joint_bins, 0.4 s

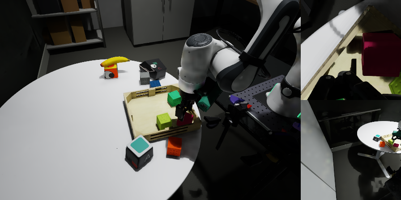R joints -5 16 -10 -142 1 156 48, 443 -140 66, 0 0 -100, 89 46 0, 72. Camera 801 263 653, -31 -65 -70, -90 44 0

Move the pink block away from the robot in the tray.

127 137 129 129 131 136 127 210
